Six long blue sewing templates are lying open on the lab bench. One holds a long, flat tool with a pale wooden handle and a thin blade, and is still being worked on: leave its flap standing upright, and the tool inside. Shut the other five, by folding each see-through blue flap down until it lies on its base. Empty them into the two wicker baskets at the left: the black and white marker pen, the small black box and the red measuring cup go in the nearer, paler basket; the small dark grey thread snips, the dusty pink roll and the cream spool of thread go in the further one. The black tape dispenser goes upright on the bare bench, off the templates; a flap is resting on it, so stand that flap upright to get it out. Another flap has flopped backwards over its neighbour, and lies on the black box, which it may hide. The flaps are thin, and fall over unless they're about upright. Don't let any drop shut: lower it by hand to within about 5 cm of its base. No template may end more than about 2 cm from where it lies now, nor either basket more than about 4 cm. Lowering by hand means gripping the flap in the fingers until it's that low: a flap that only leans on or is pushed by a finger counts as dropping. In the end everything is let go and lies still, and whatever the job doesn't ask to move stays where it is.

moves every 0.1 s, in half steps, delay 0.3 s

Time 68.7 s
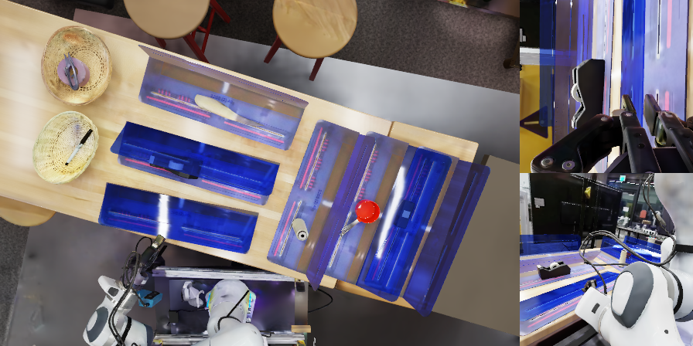C599 R423766160552533579491594466016e450640104

R548464553493498505506
R556462562487496506506
R565460575483496509505
R557460561490496506500
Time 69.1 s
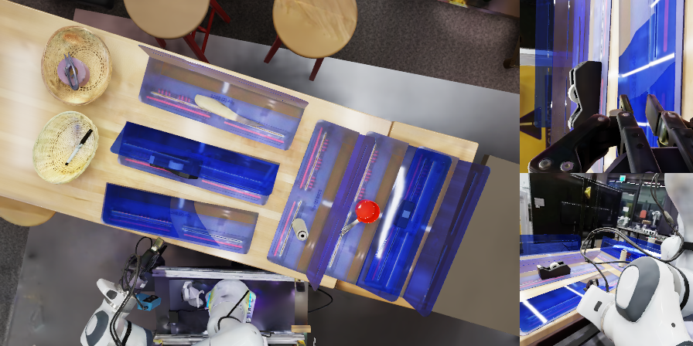C599 R424763162552536577491592463022e454639096

R558460559489496507505
R559464557484496507505
R566468566480496507500
R555474553485498505500
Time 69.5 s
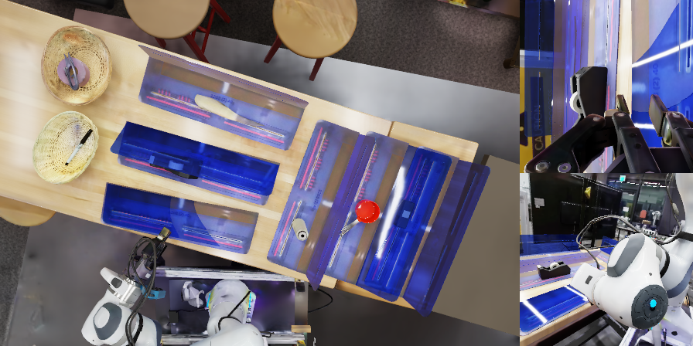C599 R431759171550545574488588455028e462637083

R556474555485496505506
R555476557483494506506
R562476568480494507500
R554482554485494505500
